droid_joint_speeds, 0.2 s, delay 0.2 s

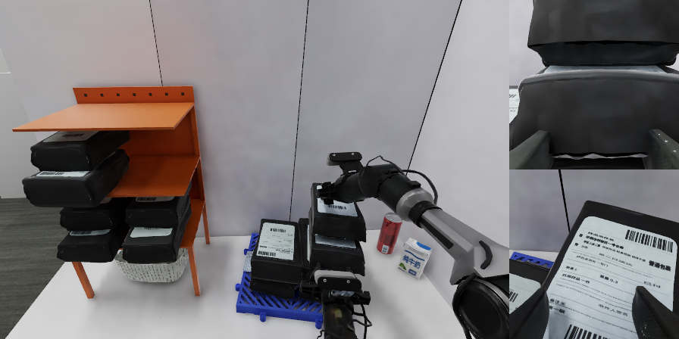R joints 8 97 -92 -2 37 1, 498 -247 308, 77 9 -63, 12 -99 0, 55. L joints -69 148 -119 -76 -63 65, 361 -218 183, 97 -22 -3, -22 -97 -3, 58. Camera -90 -22 683, 89 -2 -45, -3 -100 -1

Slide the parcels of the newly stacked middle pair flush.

[-0.03, 0.01, 0.21, 0.08, -0.19, -0.09, 0.45, 0.01, 0.01, -0.02, -0.01, 0.01, 0.04, 0.42]
